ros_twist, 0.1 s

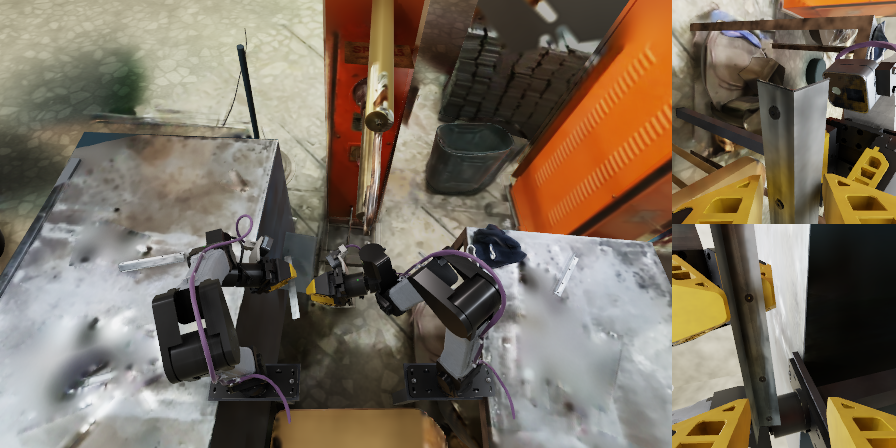R 195 95 79, -12 97 -23, -3 -24 -97, 35. L 235 157 91, 18 -82 -55, 10 -54 84, 26. Camera -81 46 921, 49 -1 -87, 0 -100 1

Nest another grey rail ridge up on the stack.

right_twist: {linear: {x: 0.021, y: -0.299, z: 0.003}, angular: {x: -0.42, y: -0.16, z: -0.85}}
right_gripper: {position: 0.035}
left_twist: {linear: {x: 0.041, y: 0.300, z: 0.009}, angular: {x: 0.47, y: 0.81, z: 1.09}}
left_gripper: {position: 0.000}
